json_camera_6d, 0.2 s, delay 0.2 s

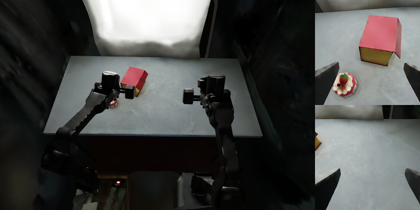R 198 -55 796, 0 -32 95, 100 2 0, 86. L -196 -91 912, 9 -32 94, 99 12 -5, 86. Camera 919, 2 -52 -85
{"right": {"position": [0.198, -0.055, 0.796], "rotation": [0.020, -0.949, -0.316, 1.000, 0.021, 0.002], "gripper": 0.086}, "left": {"position": [-0.196, -0.091, 0.912], "rotation": [0.099, -0.938, -0.332, 0.991, 0.121, -0.048], "gripper": 0.086}}

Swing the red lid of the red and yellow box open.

{"right": {"position": [0.198, -0.055, 0.796], "rotation": [0.020, -0.948, -0.316, 1.000, 0.020, 0.002], "gripper": 0.086}, "left": {"position": [-0.097, -0.043, 1.013], "rotation": [0.155, -0.932, -0.327, 0.977, 0.193, -0.089], "gripper": 0.086}}
